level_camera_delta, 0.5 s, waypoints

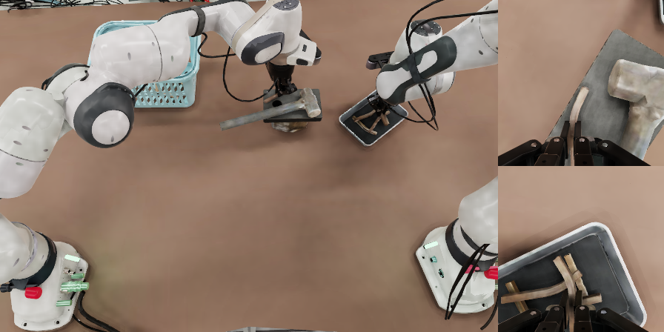R 410 1039 711, 0 100 1, 97 0 24, 9. L 87 965 734, 4 100 5, 52 2 -85, 9. Camera 1071, -1 89 45, 100 1 0

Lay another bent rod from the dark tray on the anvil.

R501439498499501499491 L500443495498501500491
